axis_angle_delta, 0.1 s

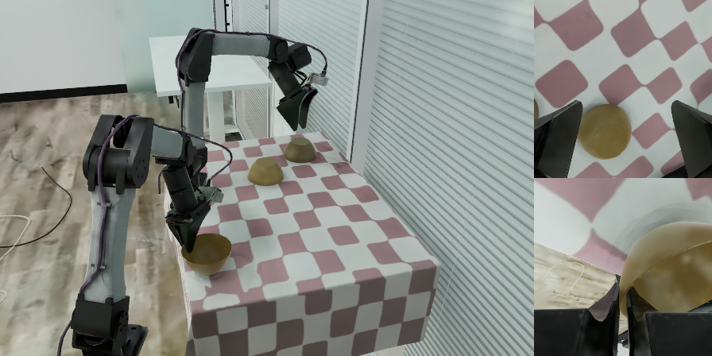R 70 21 41, 26 -12 -96, 87 -39 28, 6. L 322 429 196, 56 -40 -72, -27 -92 30, 87. Camera 336 -804 725, -8 86 -50, 100 9 0

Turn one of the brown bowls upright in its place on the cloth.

right position: 0.0 0.0 0.0; rotation: -1.00 0.01 -0.08 0.1; gripper: 3.6
left position: 0.1 0.0 0.1; rotation: -0.46 -0.15 -0.88 0.1; gripper: 8.7
